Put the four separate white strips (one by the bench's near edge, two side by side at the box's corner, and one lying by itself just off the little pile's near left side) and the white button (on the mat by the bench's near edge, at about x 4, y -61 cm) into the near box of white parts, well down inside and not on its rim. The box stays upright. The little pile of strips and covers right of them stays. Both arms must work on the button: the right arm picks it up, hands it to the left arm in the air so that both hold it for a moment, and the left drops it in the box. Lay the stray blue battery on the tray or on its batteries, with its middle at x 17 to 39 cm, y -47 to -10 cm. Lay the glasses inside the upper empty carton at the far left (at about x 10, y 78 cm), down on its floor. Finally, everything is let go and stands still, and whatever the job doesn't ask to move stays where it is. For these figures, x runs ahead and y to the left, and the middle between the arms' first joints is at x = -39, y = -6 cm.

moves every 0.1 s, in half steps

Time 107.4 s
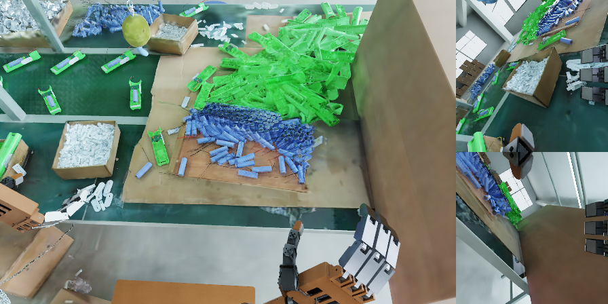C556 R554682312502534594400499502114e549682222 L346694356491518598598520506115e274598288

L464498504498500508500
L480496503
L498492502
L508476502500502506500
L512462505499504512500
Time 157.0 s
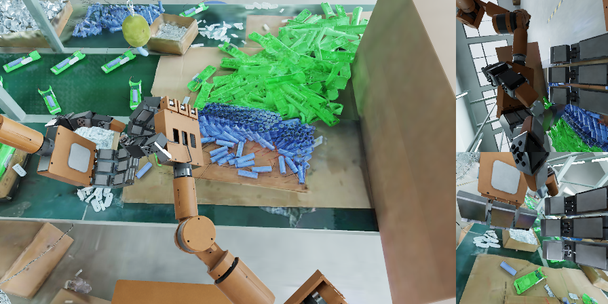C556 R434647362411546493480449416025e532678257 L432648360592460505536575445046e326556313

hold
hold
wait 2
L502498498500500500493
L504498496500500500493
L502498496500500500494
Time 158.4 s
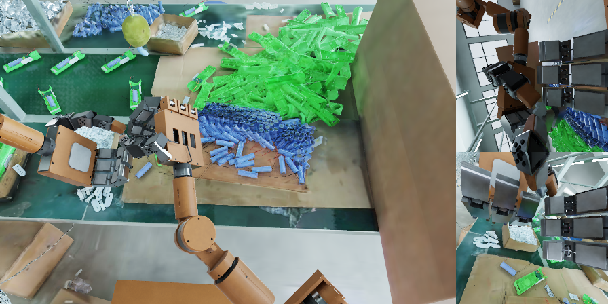C556 R434646362411546493481449416025e532678257 L432647360592460505536575445021e327556313

hold
hold
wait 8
R500500500500500500493
R500500500500500500493
hold
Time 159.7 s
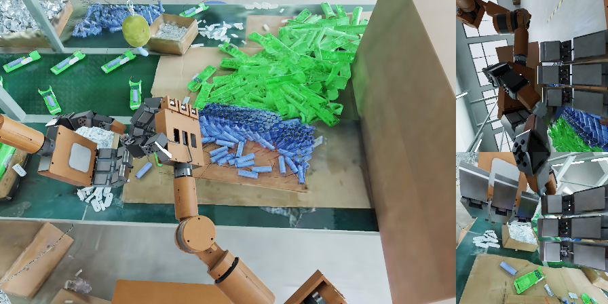C556 R434647362411546493480449416018e532678257 L432647360592460505536575445021e327556313

hold
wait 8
R500500500500500500518
R500500500500500500518
hold
hold
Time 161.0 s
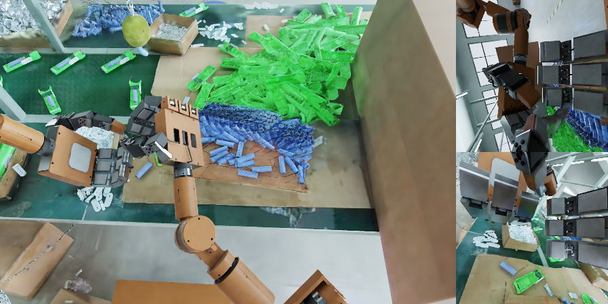C556 R434647362411546493480449416035e532678257 L432647360592460505536575445021e326556313

hold
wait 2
R504496500
R508496500
R516494501500500500506 L480508497
R522490503500500500506 L460518494
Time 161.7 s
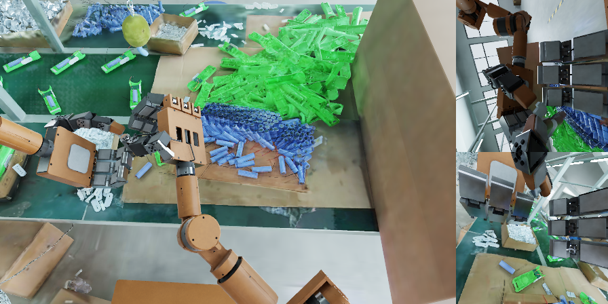C556 R437645363411546493480449416041e533678257 L430648359591460505536575445021e325556312

R540482504500500500505 L450522498502502502500
R554476505500500500506 L448522503502504504500
R524506505502498496500 L449522515511514519500
R488540501502496492500 L451522522522526533500
R462582498505494482500 L450520533530538547500
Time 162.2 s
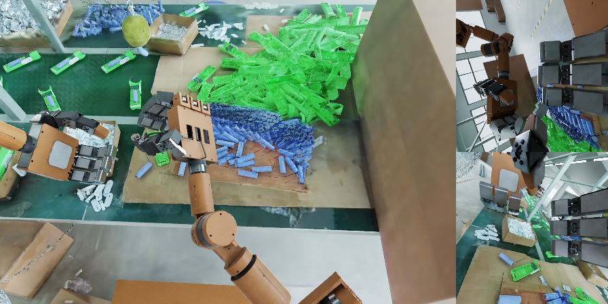C556 R441648364414550492479451415046e539678258 L416655362597478486512586450021e322555310

R450610500509492476500 L450520539537548558500
R444630501510488465500e504490532 L448524545539552562500
R442636501512488461500 L446526547537552562500
R454616502514486459500 L436532545533550558500
R466592504514486459500 L428538544529550555500
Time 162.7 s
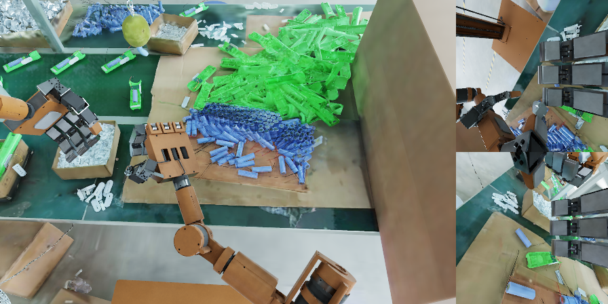C556 R427682363436576489476467409046e538675265 L401662373573541445446584492021e338549309

R481566513514484457500e489490521 L414546544529552561500
R487552517516482453500e489490519 L406552545529556565500
R491542522516480449500 L412558544527552563500
R491534526517480447500 L420566540523548557500
R491534528516480449500 L442570535516536543500e512558535
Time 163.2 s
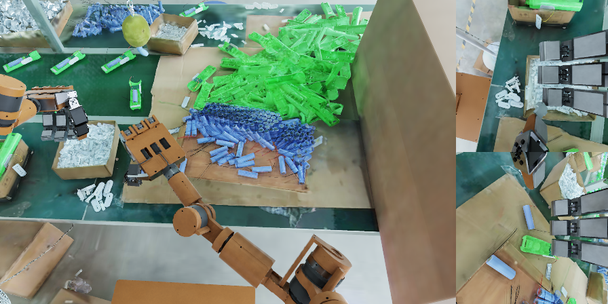C556 R424695369479598496483492402046e535671273 L378678385510580440418541541021e352554312

R491534526514482451500 L459572530511524529500e488570541
R491536522514484455500 L481568521505510514500
R489540517512484459500 L495562514
R493542514510486461500 L498546508e479548523
R493540512510488465500 L500532506e473538517
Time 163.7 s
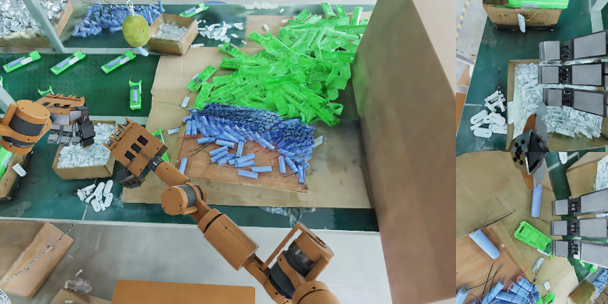C556 R423706375519598507497508400046e525666278 L374693389497582443418531548021e350568320

R494522504505492482500 L500514504
R498504502
hold
hold
hold
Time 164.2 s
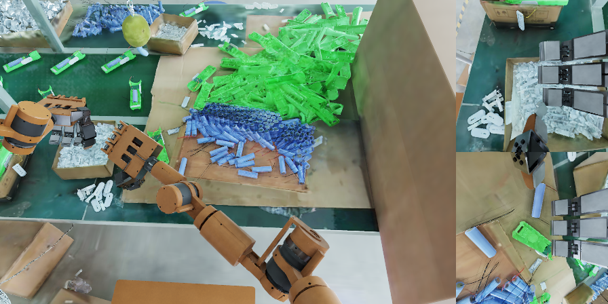C556 R422708375524597509501509400046e524664281 L374694390497582443418531548021e348570321

hold
R500500500502498498500 L500500500502500500529
R500502500 L500502500500500500529
R500504500502498498500 L498500500500500500505
R500504500502496496500 Le480506503
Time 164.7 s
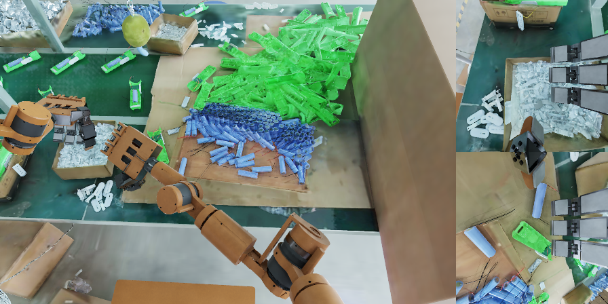C556 R422709375526596511503511401046e524663282 L374694390497582443418531549048e348569320

R500504502500494496500 L496472498e474484495
R500504502500496496500 L494446496
R502504502502496496500e496500498 L484432501
R502504502502496496500 L474424507
R496504494498496498500 L462426510
